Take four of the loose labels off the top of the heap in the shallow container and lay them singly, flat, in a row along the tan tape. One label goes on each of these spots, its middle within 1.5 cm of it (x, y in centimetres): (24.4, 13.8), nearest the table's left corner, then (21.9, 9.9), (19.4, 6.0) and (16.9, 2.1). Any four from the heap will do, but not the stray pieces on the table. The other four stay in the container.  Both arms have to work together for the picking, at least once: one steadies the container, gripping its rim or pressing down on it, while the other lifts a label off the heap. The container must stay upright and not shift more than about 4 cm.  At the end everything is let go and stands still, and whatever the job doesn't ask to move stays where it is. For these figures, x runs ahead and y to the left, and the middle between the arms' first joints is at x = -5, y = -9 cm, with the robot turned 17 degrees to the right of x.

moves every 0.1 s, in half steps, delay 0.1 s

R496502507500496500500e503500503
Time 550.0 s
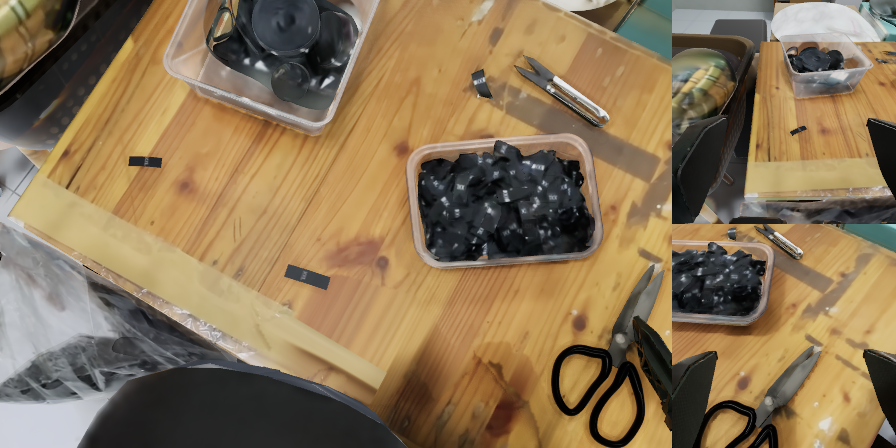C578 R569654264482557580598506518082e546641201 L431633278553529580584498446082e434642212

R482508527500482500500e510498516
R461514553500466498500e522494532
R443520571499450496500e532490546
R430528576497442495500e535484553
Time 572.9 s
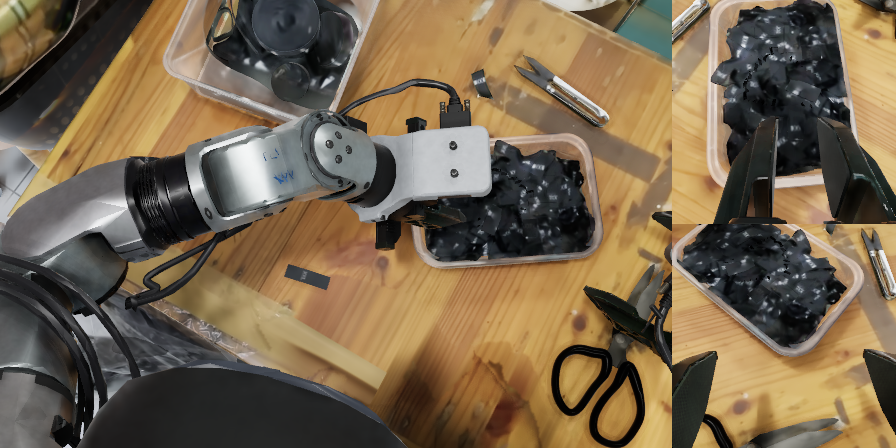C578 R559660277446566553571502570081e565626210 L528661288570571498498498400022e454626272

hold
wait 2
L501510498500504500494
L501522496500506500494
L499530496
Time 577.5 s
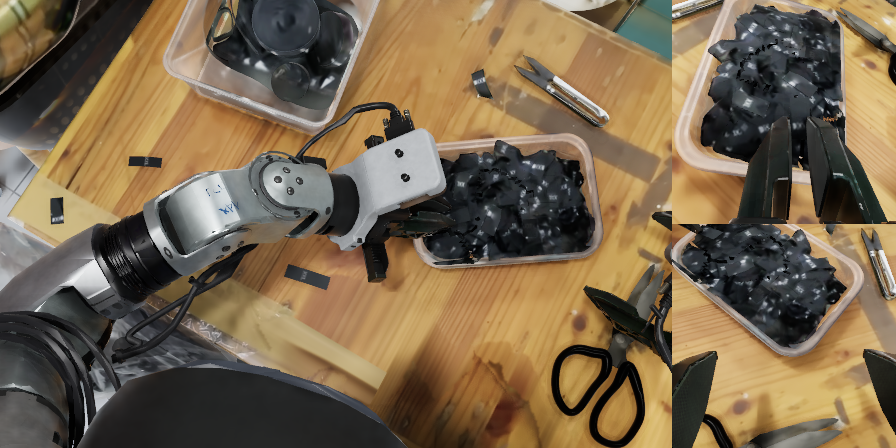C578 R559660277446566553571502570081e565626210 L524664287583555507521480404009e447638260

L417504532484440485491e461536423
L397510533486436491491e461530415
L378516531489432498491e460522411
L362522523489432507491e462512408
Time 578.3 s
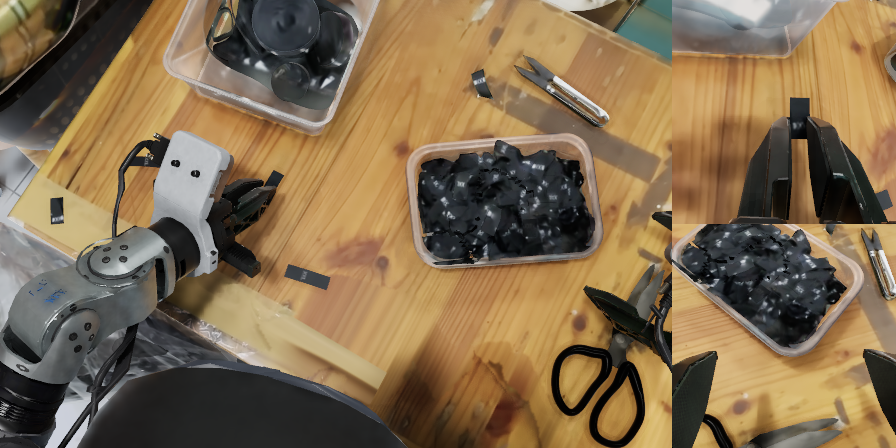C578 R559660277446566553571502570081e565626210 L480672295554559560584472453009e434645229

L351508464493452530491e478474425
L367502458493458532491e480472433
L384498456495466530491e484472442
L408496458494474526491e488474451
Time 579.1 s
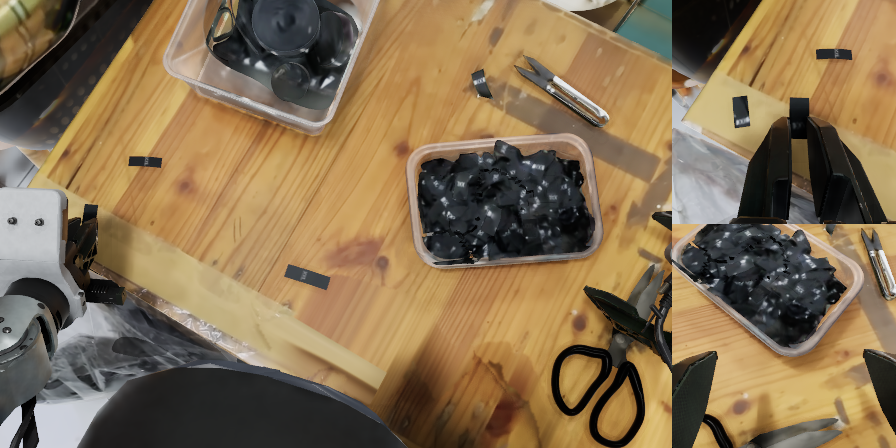C578 R559660277446566553571502570081e565626210 L443670287507569572600498493009e429638212

L500510484494500501491
L500510484494502501491
L500510484494502501491
L500510484494502501491
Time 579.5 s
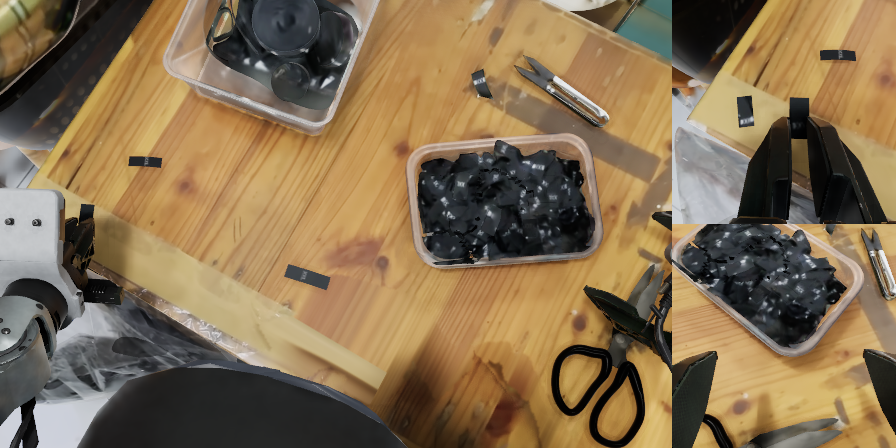C578 R559660277446566553571502570081e565626210 L442670287506569572600498494009e429638211

L502506491
L502504493
L501502496
hold
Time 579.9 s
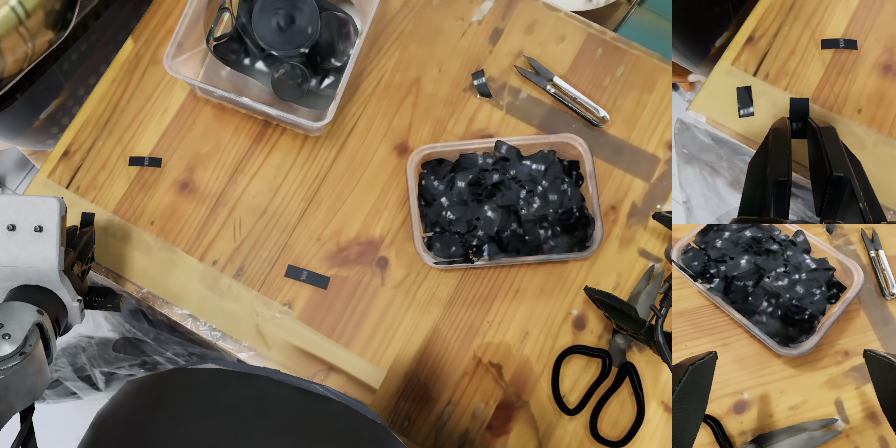C578 R559660277446566553571502570081e565626210 L442671285506571570600498493009e429638210

hold
hold
L500514500
L500524500
L496532501
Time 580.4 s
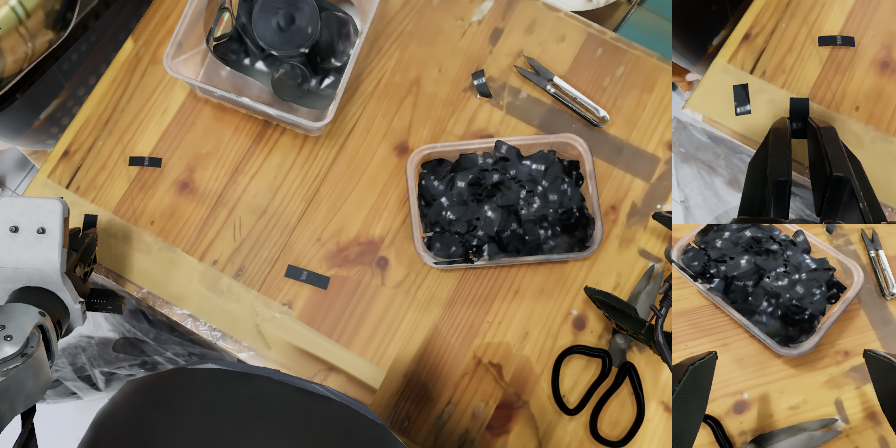C578 R559660277446566553571502570081e565626210 L443672285507571570600498493009e429638210

L498532499
L498528500
L498520500
L498514500
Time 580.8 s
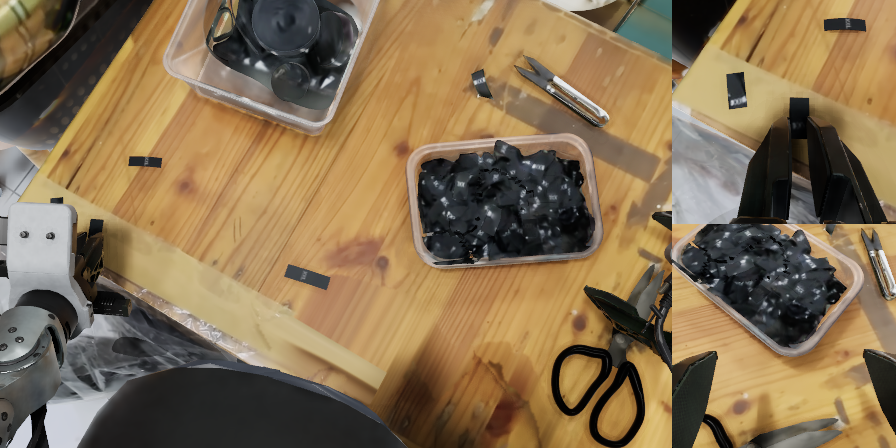C578 R559660277446566553571502570081e565626210 L442677285506571570600498493009e430638210

L498512500
L498508500500498500514
L498506500500498500514
L498502500500500500511
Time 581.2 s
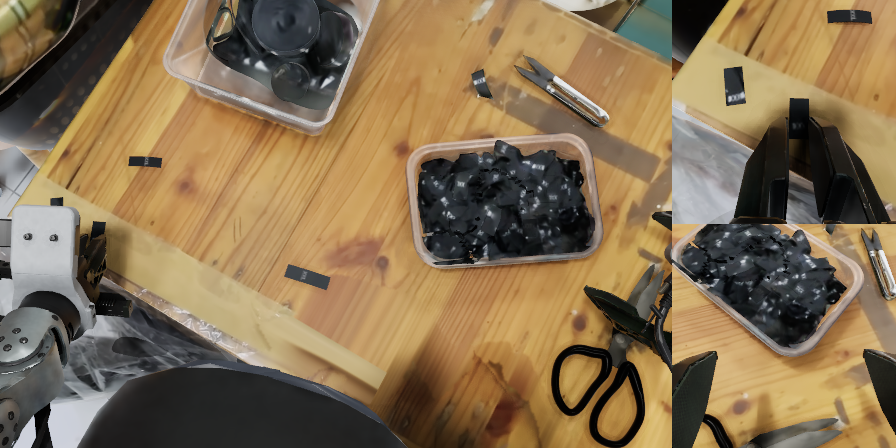C578 R559660277446566553571502570081e565626210 L442679285506571570600498493011e430638209

hold
hold
hold
hold
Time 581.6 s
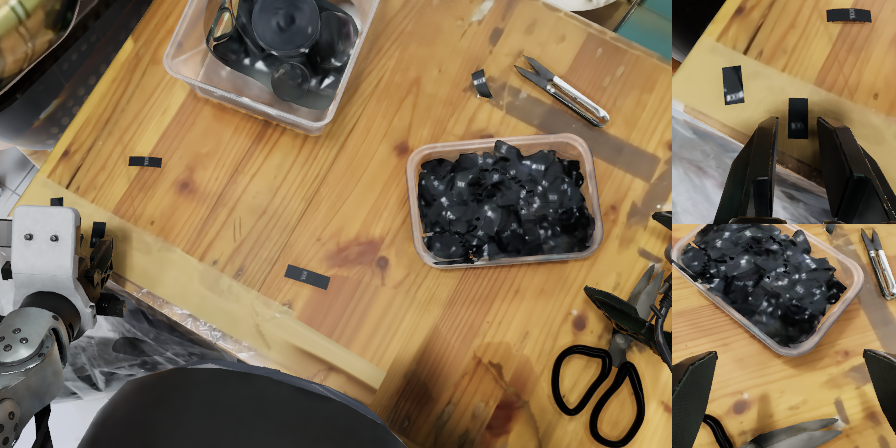C578 R559659277446566553571502570081e565626210 L442679285506571570600498493022e430638209

L498488500
L500476500
L502466500
L504464499
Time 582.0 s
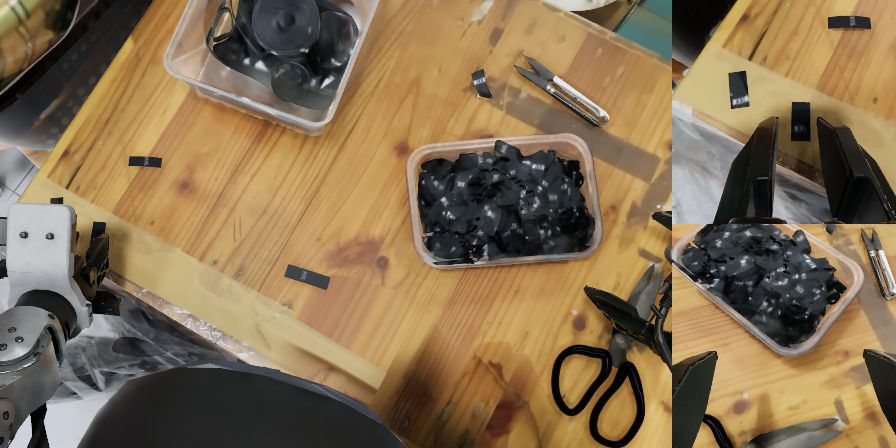C578 R559659277446566553571502570081e565626210 L442677285506571570600499493022e430638210

L502464500
L504470501
L504482499
L504492499e490492502
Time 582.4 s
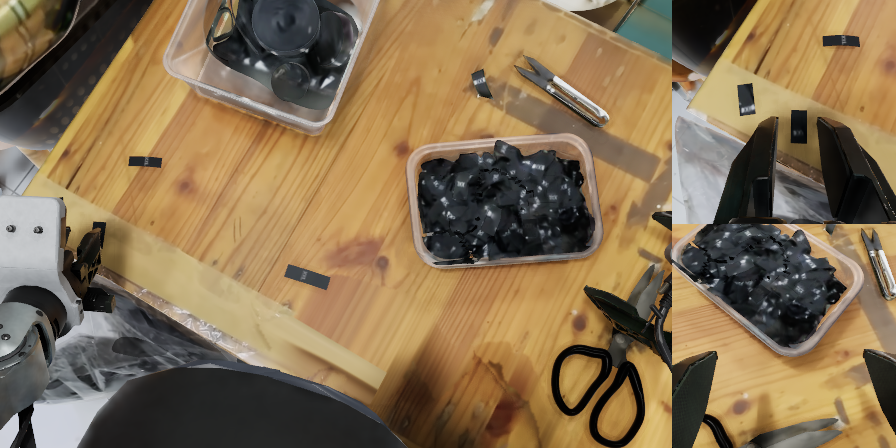C578 R559659277446566553571502570081e565626210 L442672285506571570600499493022e429638210

Le490492502
hold
L504502499
hold
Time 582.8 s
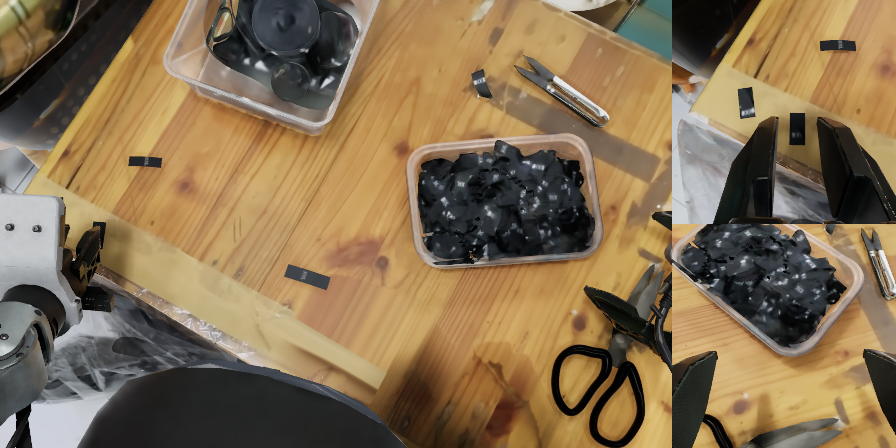C578 R559659277446566553571502570081e565626210 L442670285506571570600499493022e428637211

hold
hold
hold
hold
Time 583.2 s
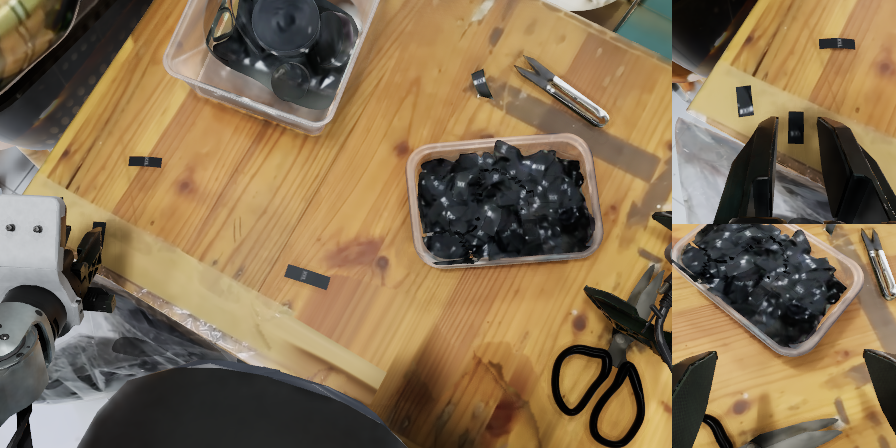C578 R559659277446566553571502570081e565626210 L442671285506571570600498493022e428637211

L504500501e500502502
L516502508501500494500e504508507
L537504516503500485500e508514517
L559508525503502477500e514522525
L581508530501504471500e521528534
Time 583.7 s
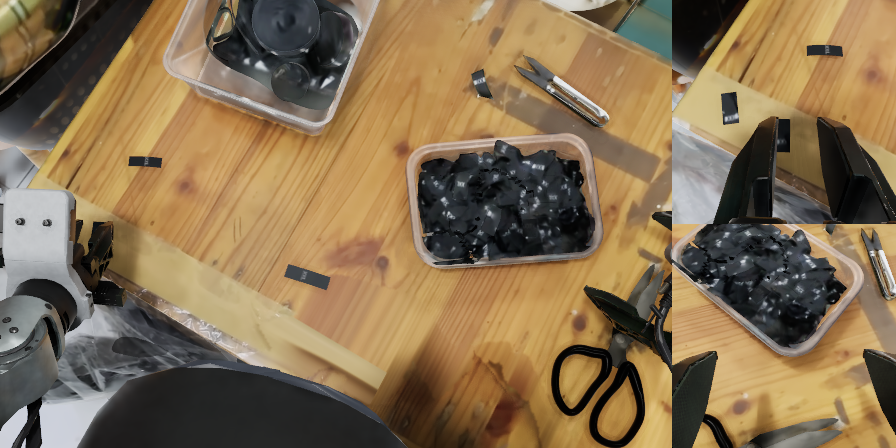C578 R559659277446566553571502570081e565626210 L445671287509570570600495492022e428638212

L601506533500506467500e525532543
L619504533499508463500e529532551
L637500529497512460500e534530558
L654492525495516460500e541528566
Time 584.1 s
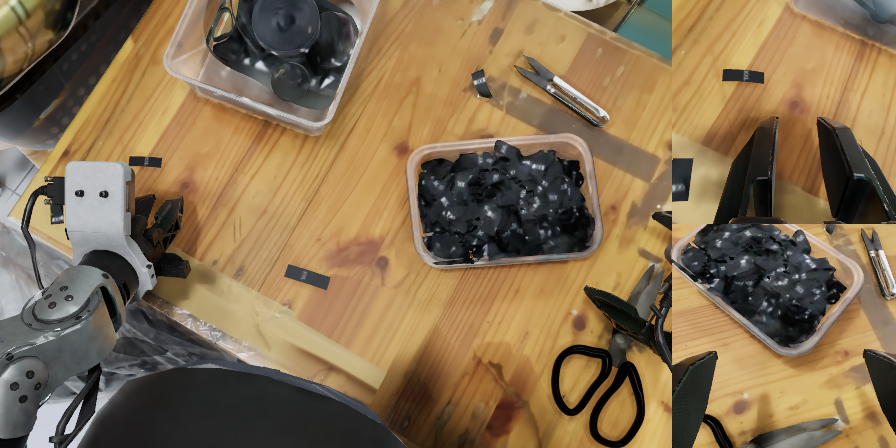C578 R559659277446566553571502570081e565626210 L460672293523566571597478490022e432643220

L664486516491520463500e546524573
L670480505490524467500e549518577
L672476490488528474500e554510580
L670474478488530482500e556500581
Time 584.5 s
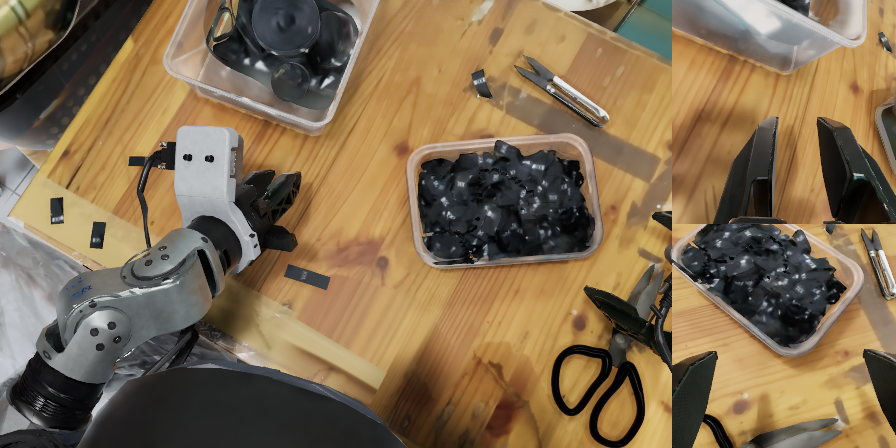C578 R559659277446566553571502570081e565626210 L491668298547560565587455479022e441648235

L660474466489532490500e561492582
L645480455490534500500e562482578
L628484449494534510500e563474573
L609490447498530519500e562466569
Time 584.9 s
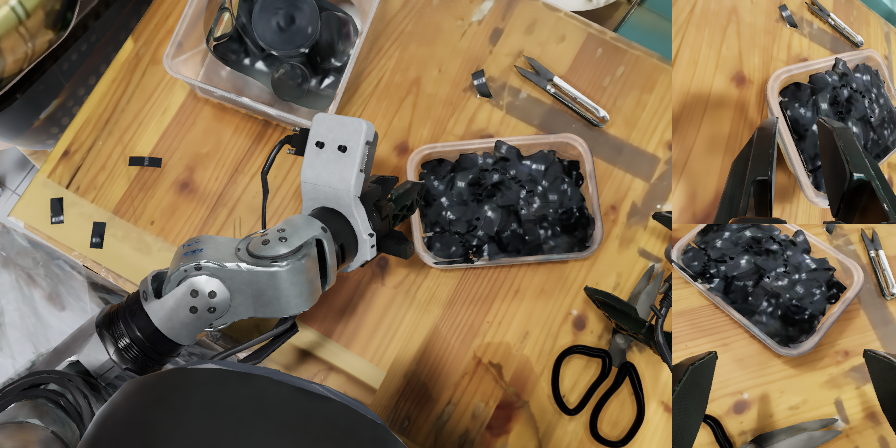C578 R559659277446566553571502570081e565626210 L518663294560561552580450466022e451646249

L585498451504526526500e559460564
L564504460509522531500e557456556
L545506473512516534500e553452549
L530506487517510535500e551450541
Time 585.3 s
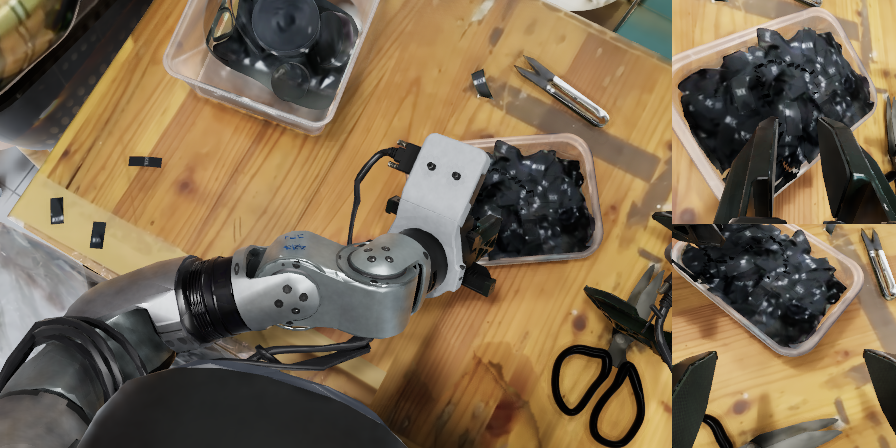C578 R559659277446566553571502570081e565626210 L533662287557569545580465452022e461639260

L518504498520506532500e545452534
L508500508522502530500e538454528
L504496516523500525500e534458523
L500492518522498522500e528464516
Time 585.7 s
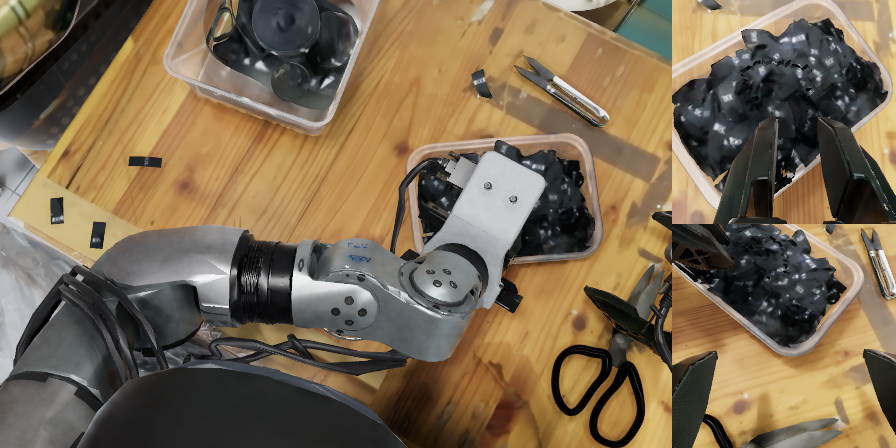C578 R559659277446566553571502570081e565626210 L535663286545573551583487446022e469631266

L500490516518498514500e521472511
L503486514512498507500e514480507
L506486509507500502500e509488504
L508484506
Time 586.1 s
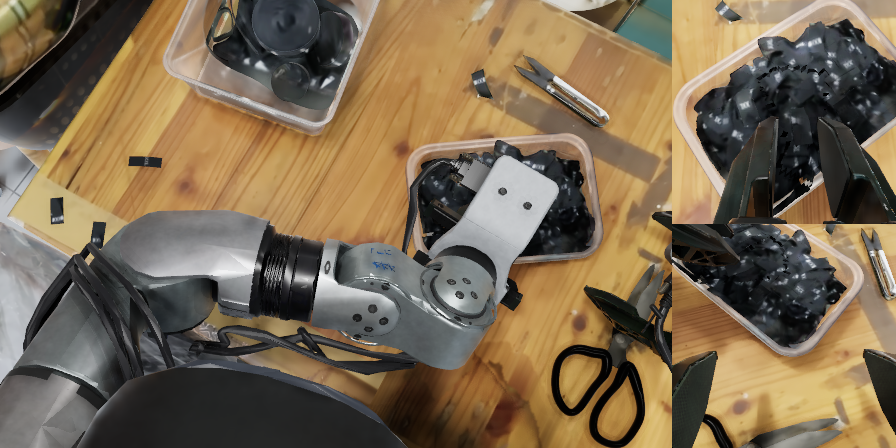C578 R559659277447566553571502570081e565626210 L534664288537574557585499447022e471627268

L510482506
L512482505505500497500
L512480507505500497500
L508486506
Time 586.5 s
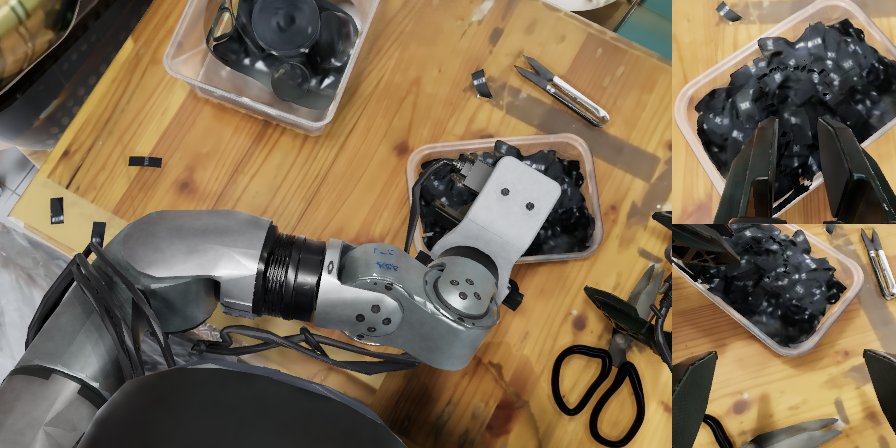C578 R559659277447566553571502570081e565626210 L534664288536574557584500446022e472627268

L503490505
L503494503
L502496501
hold
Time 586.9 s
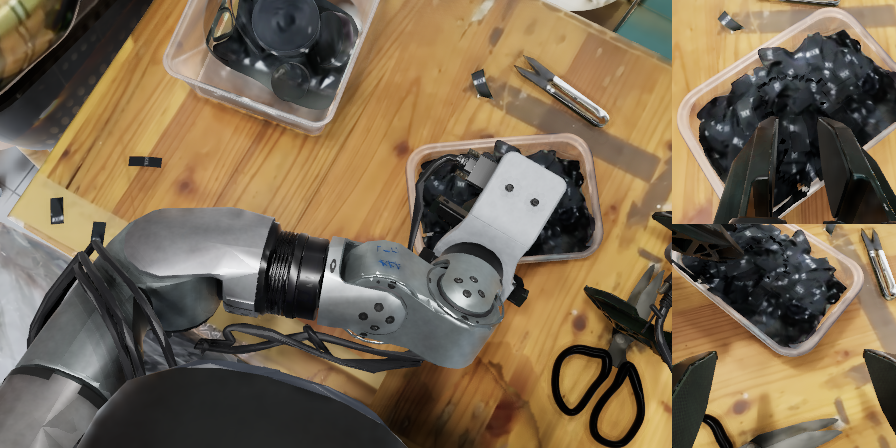C578 R559659277447566553571502570081e565626210 L535662289537572558585500447022e472627268

hold
hold
L502510500500500500495
L502520500500500500495
L500528500
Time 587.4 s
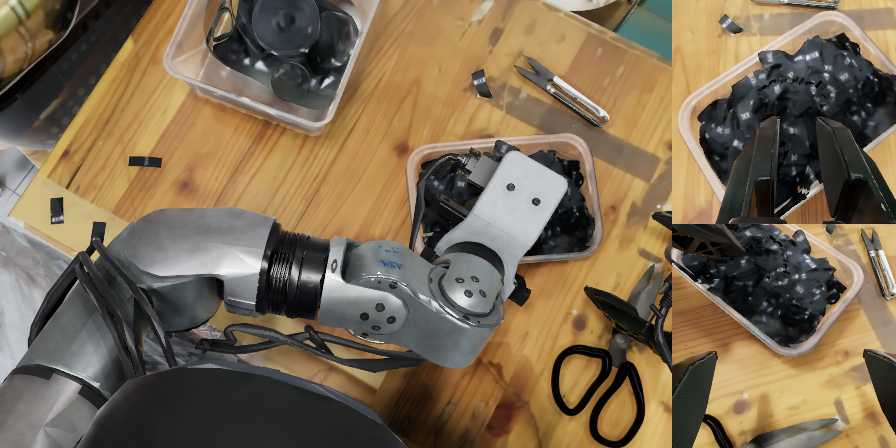C578 R559659277447566553571502570081e565626210 L535662289537572559585500447021e473627268

L500530498
L500526498e500526482
L500524498e500526482
L500518500
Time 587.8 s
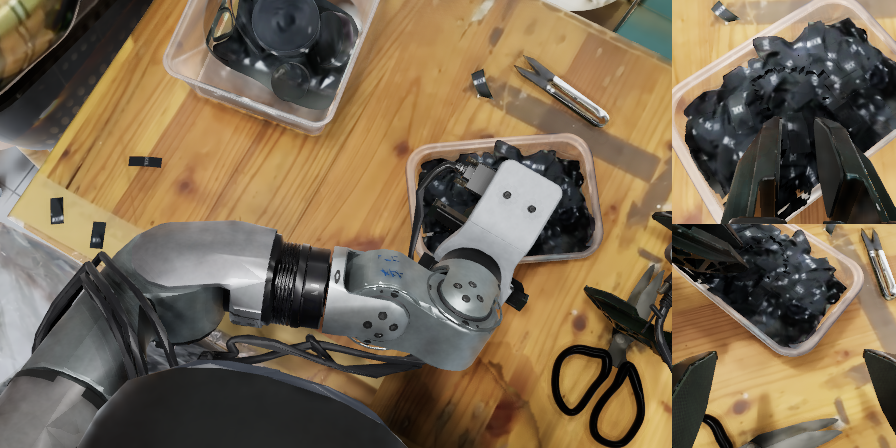C578 R559659277447566553571502570081e565626210 L535667288537572559585500447018e473629266

L501514504
L500514498
L498510499
L499506496
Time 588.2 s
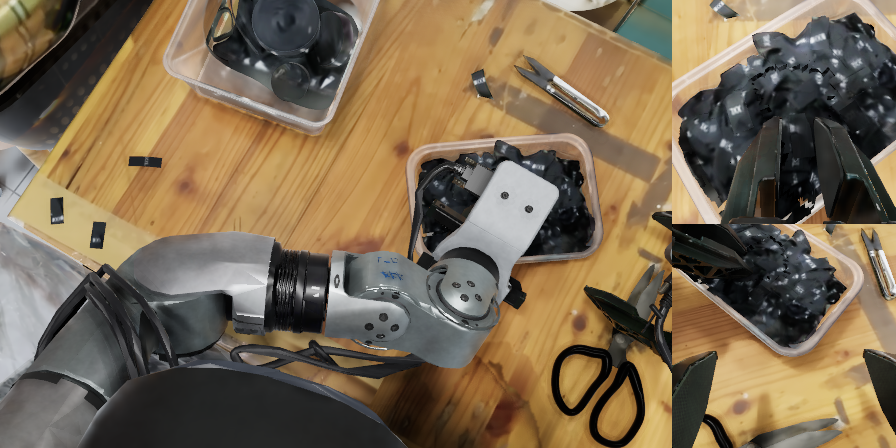C578 R559659277447566553571502570081e565626210 L535669289536572559585500447018e473631265

L499506494498500500482
L499506496498500500482
L499506496498500500490
L499506496498500500490
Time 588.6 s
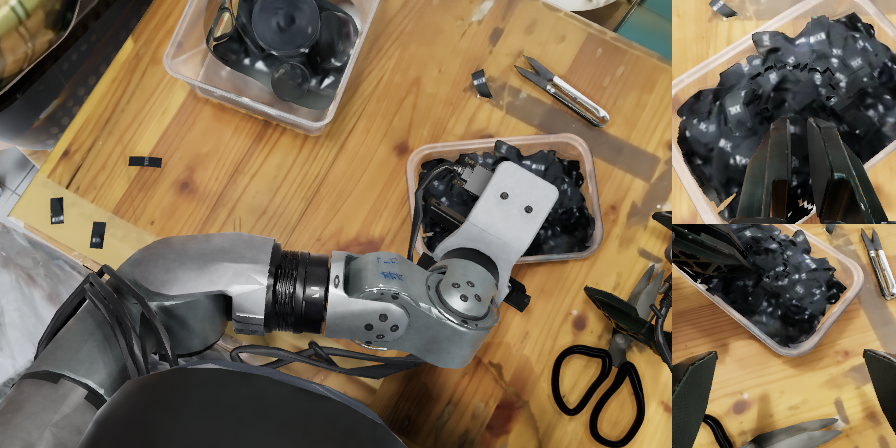C578 R559659277447566553571502570081e565626210 L535669289537572559585500447010e473631265

L499504496500500500490
L499492496
L500478498
L501468498
L502464501
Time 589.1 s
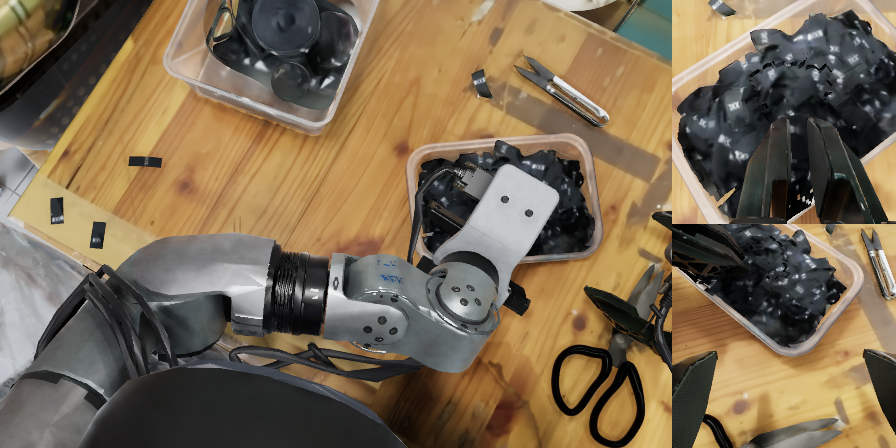C578 R559659277447566553571502570081e565626210 L535668288537572559585500447010e473631265

L500476500
L500486502e500504498
L500492502
L501492504
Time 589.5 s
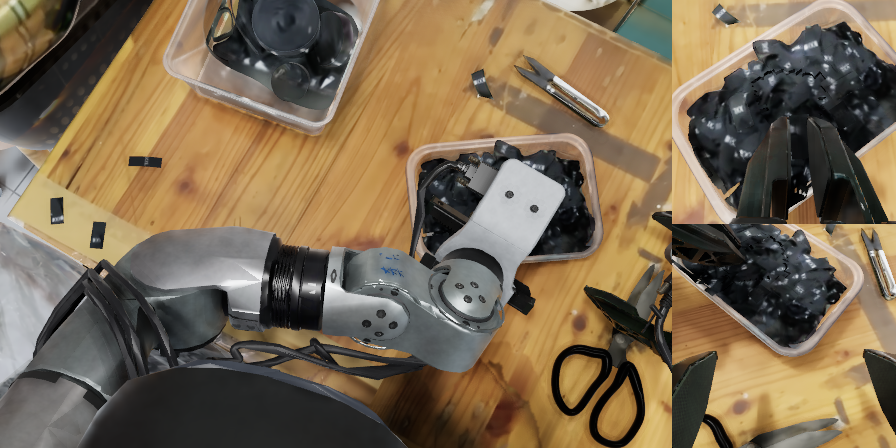C578 R559659277447566553571502570081e565626210 L535665288537572558585500447010e473630266

L501492504
L500494502
L502494501
L502496501
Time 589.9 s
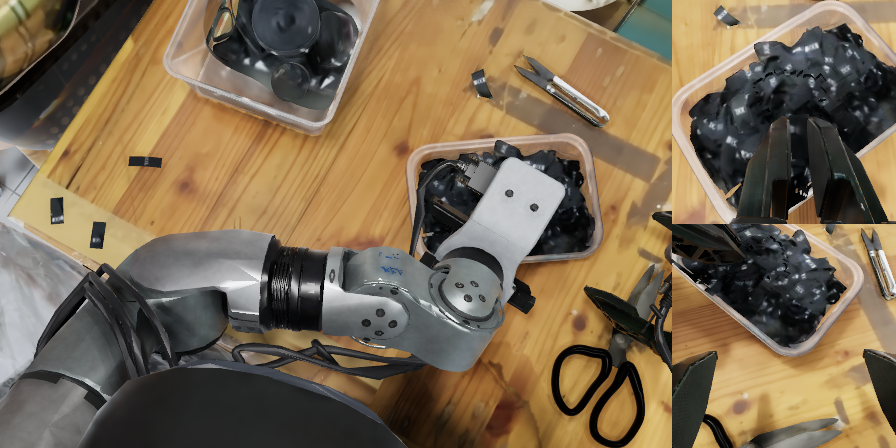C578 R559659277447566553571502570081e565626210 L535664288537572559585500447010e473631265

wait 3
L500500500498500499490e498500500
L503500497496502493490e493506498
L507500494492506485490e486516493
L508500492489508478490e476526487
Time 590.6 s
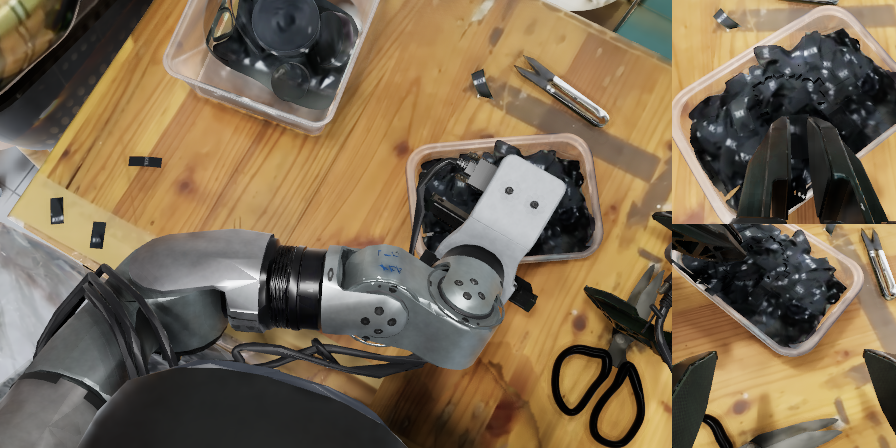C578 R559659277447566553571502570081e565626210 L536664289537572559585499447010e473631265

L509496494487510470490e469532481
L504490501487510464490e461536476
L496486507491508461490e456540470
L483482516497504460490e450542463
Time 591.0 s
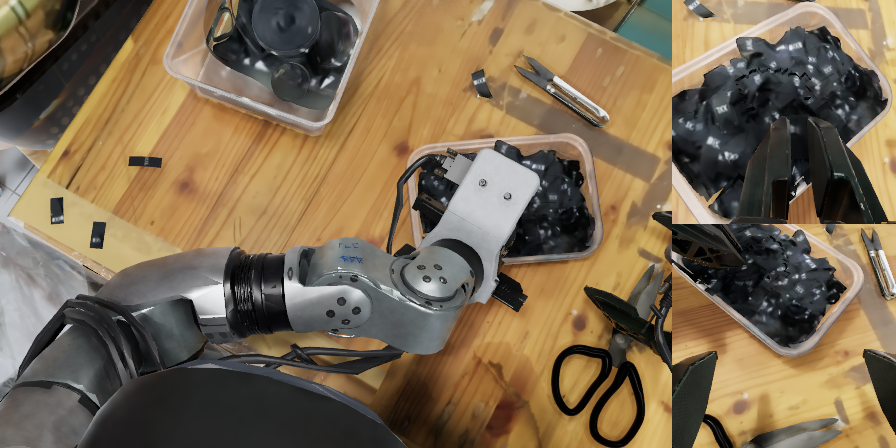C578 R559659277447566553571502570081e565626210 L536665288553569549580478444010e466637261

L465482525501502461490e444540454
L444484532506500466490e438538447
L422490535510498473490e436534439
L403496534514496482490e435526433
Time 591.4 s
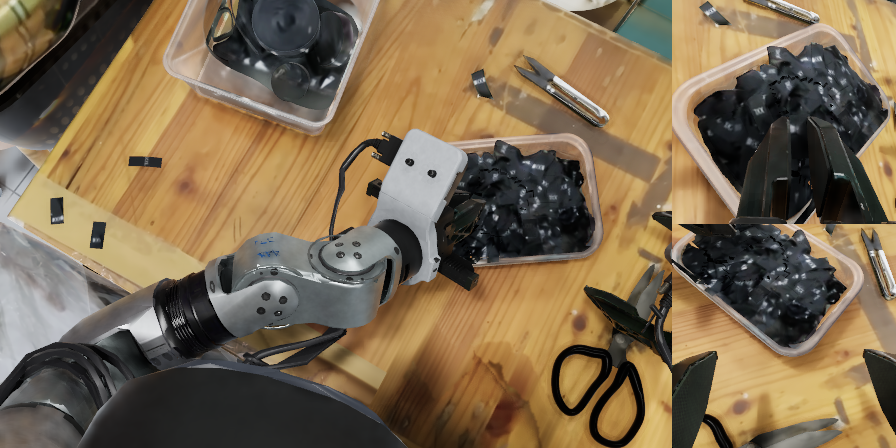C578 R559659277447566553571502570081e565626210 L528664292567556549573461445010e456644252

L381506528517494492490e433518428
L366516518517496504490e433510426
L357522505516496515490e436500423
L352524492512498524490e439492424
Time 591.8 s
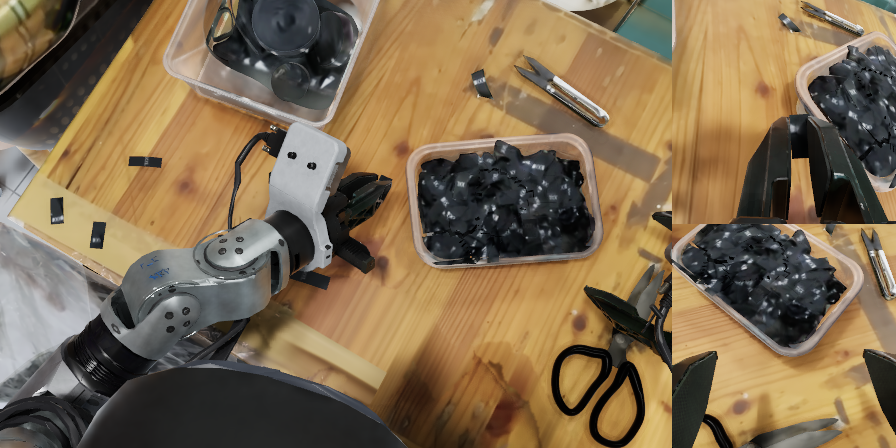C578 R559659277447566553571502570081e565626210 L507667296566551555575462445010e444648239

L349524479507500529490e443484425
L352522466502502534490e446476429
L358520458499502537490e451470432
L369514451497504538491e456466438
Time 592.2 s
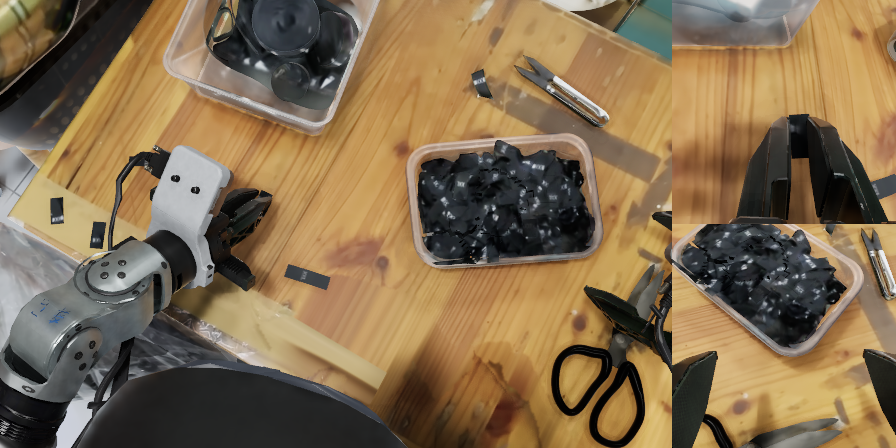C578 R559659277447566553571502570081e565626210 L480672293555560558581478446010e434645226

L383508450494504536491e462466445
L400502452493504532491e469466456
L420500458492504529491e475470465
L440500465493504520491e481476474
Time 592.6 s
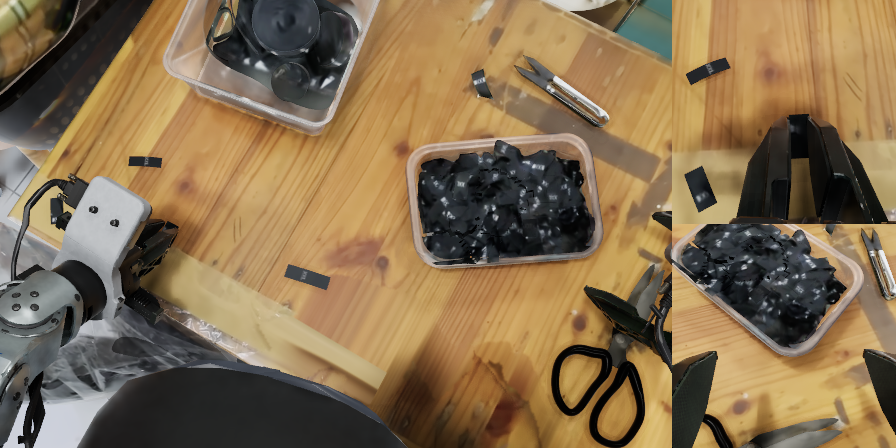C578 R559659277447566553571502570081e565626210 L461674286543570556584492446010e429640218

L463500474493504514491e488484484
L481502482494502508491e494490491
L494504485495502503491
L499506486
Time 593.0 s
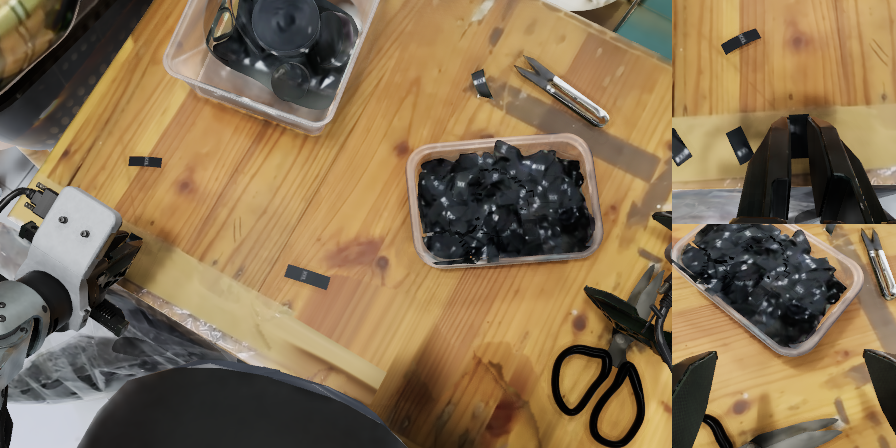C578 R559659277447566553571502570081e565626210 L453673283537575555584498446010e427638215

L501506487
L501506487
L501506487
L502504489
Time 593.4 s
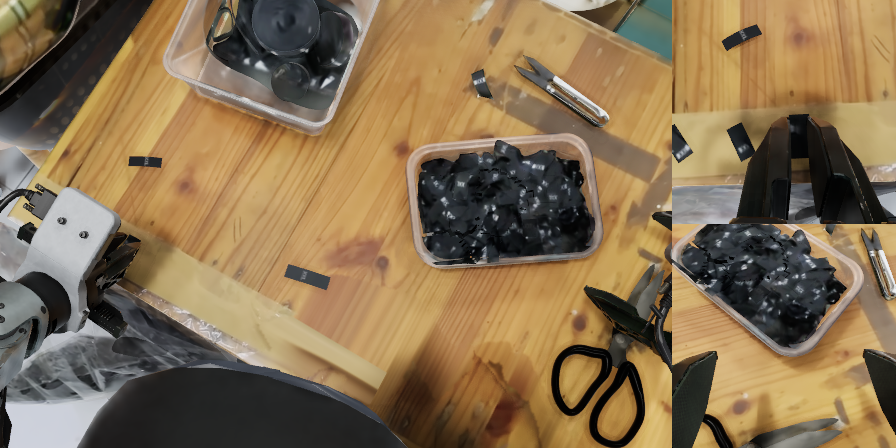C578 R559659277447566553571502570081e565626210 L453673283537575554584499446010e426638215

L502502493
hold
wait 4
L500512500
L500524500
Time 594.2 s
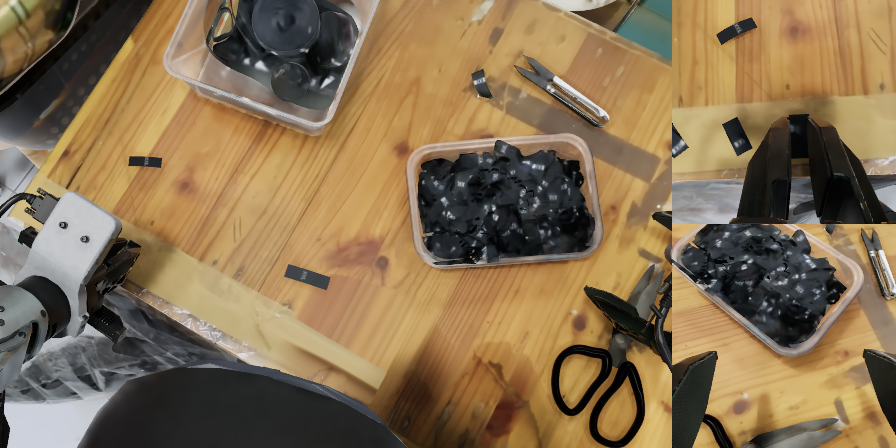C578 R559659277447566553571502570081e565626210 L453674282537576553583498445010e426637215

L498534500
L496526501
L496518501
L496512501
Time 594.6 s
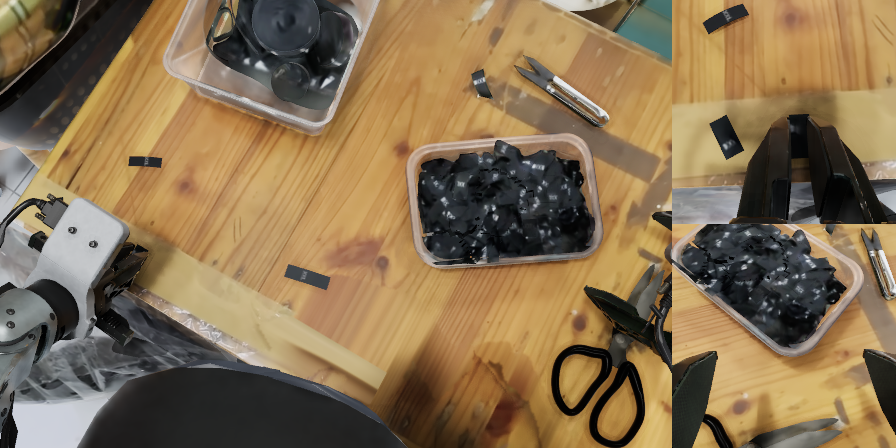C578 R559659277447566553571502570081e565626210 L454677281538576552583497444009e427637214

L496510501500498502514
L496506501500498502514
L496504501500498502511
L496502501
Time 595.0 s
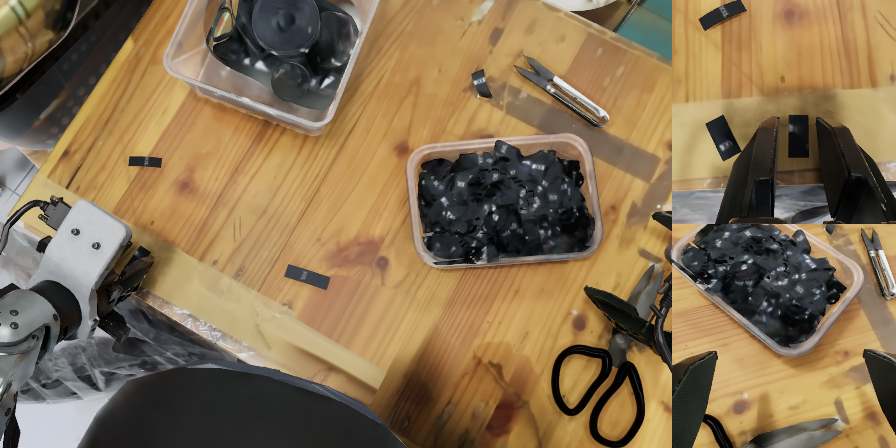C578 R559659277447566553571502570081e565626210 L454679281538576553583497444021e427637214

L496502501
L496502501
hold
L498490500
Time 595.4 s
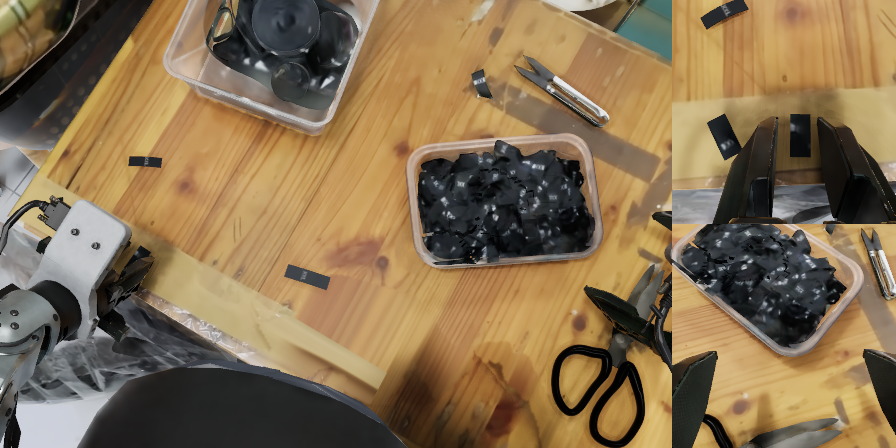C578 R559659277447566553571502570081e565626210 L454679281537576553583498444022e427637214

L500476500
L500466500
L502462501
L502462501
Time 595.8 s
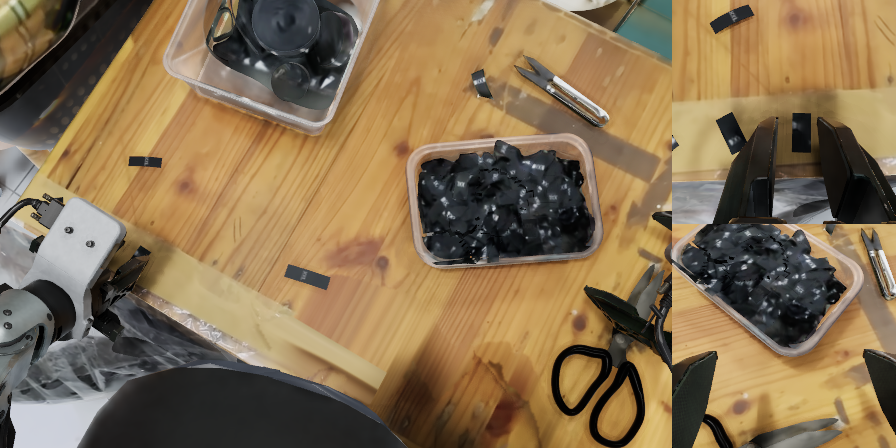C578 R559659277447566553571502570081e565626210 L453676281536577553584498445022e427637214

L502462501
L502460501
L502470500
L503482497e489492507
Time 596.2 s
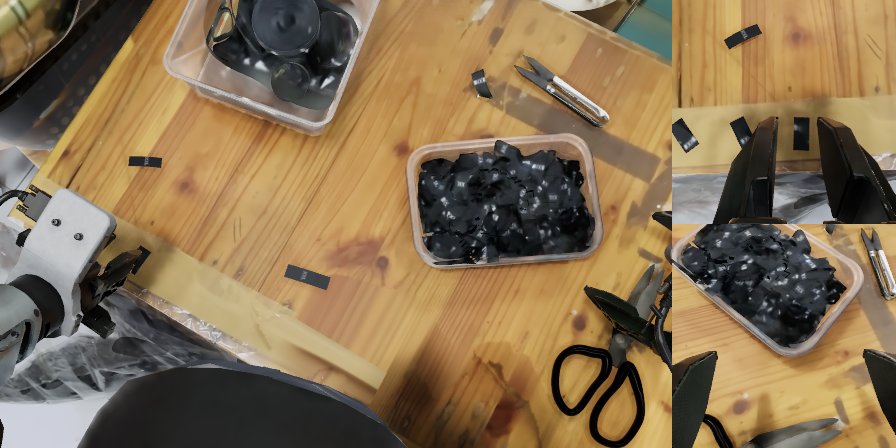C578 R559659277447566553571502570081e565626210 L453670282536577553584499445022e426637216

L504492499e488490503
L502496500
L502498501
hold
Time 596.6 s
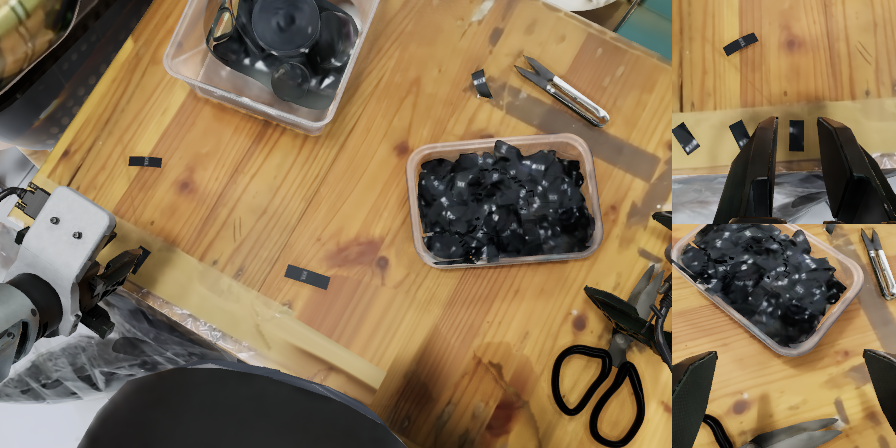C578 R559659277447566553571502570081e565626210 L453668281537576553583498445022e424636217

hold
hold
hold
L505500503500502498500e500500502
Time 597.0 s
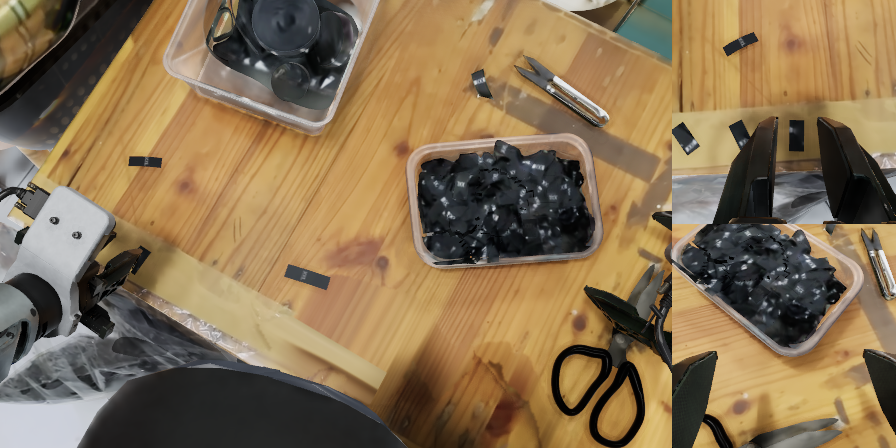C578 R559659277447566553571502570081e565626210 L453668281537576553583498445022e424636217

L516502506501504494500e502506510
L537506510499506486500e508512517
L559508515497508478500e514520525
L582510517495514470500e519526537
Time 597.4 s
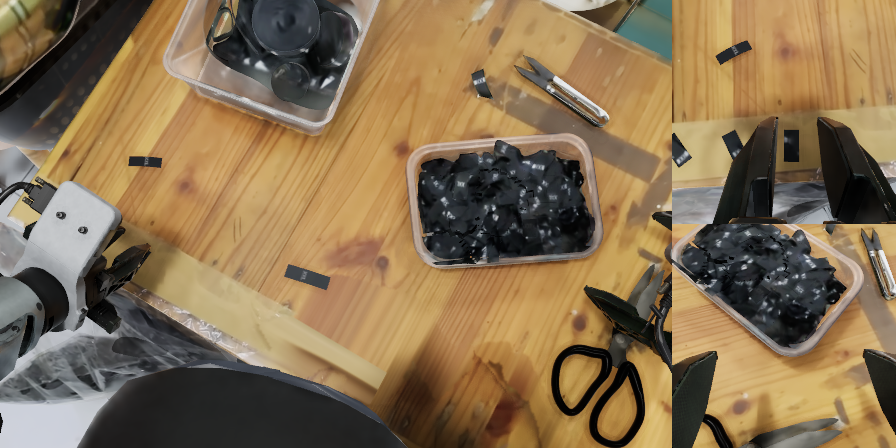C578 R559659277447566553571502570081e565626210 L457669283541575552582495443022e425637219

L601508517494518465500e525528543
L619506515493522461500e531528550
L637500512490528459500e535528560
L647494506491532461500e541524568
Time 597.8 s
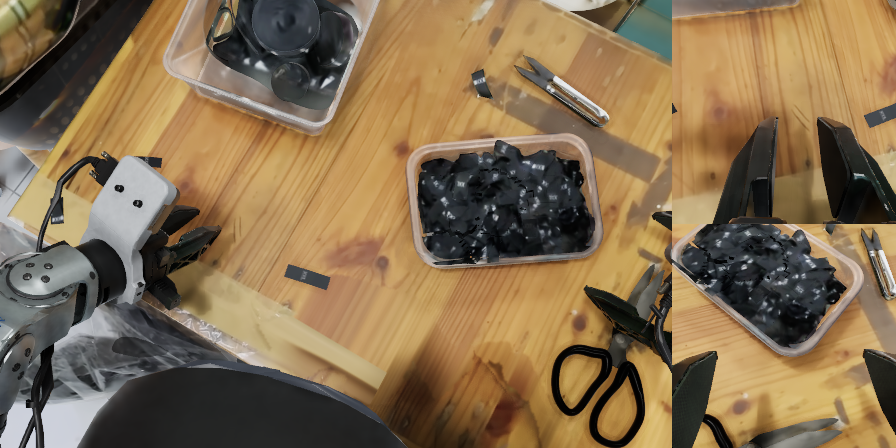C578 R559659277447566553571502570081e565626210 L474669287561565545573477435022e430642227

L658486497489538464500e547520575
L661482486490542467500e552512578
L661478476489544472500e556504581
L656478463491546478500e558494581
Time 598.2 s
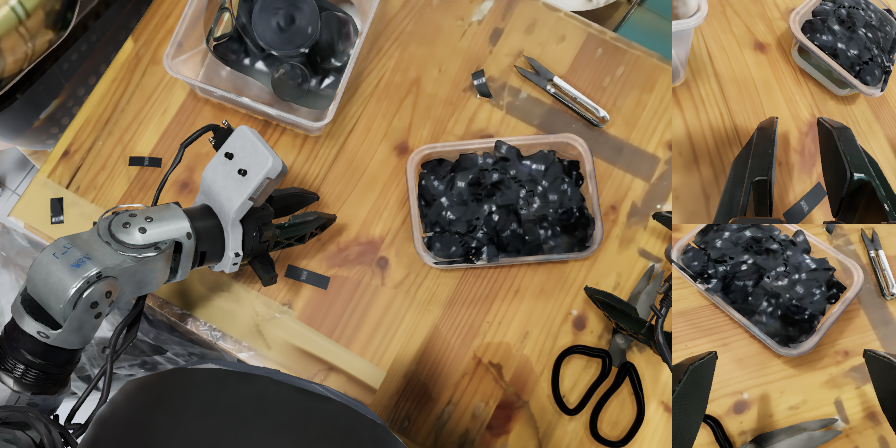C578 R559659277447566553571502570081e565626210 L501665289582551527550461423022e438645241

L648478456494548485500e563484582
L634482451499548494500e565474581
L620488451502544501500e568466576
L600496453506540509500e566456569
